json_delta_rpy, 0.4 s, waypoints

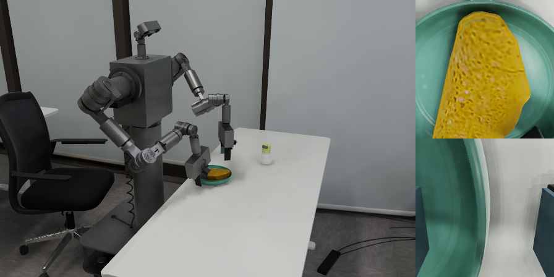R 322 -61 32, 4 25 -97, -16 -95 -25, 45. L 400 69 126, -1 0 -100, 50 -86 0, 77. Camera 951 -1673 877, -33 88 -34, 94 35 0

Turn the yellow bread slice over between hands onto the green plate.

{"right": {"position": {"x": -5.4, "y": -24.5, "z": 50.5}, "rotation": {"roll": 1.3, "pitch": -0.4, "yaw": 0.1}}, "left": {"position": {"x": -5.8, "y": -4.1, "z": -71.1}, "rotation": {"roll": -0.4, "pitch": 0.0, "yaw": 2.3}, "grip": 0.93}}
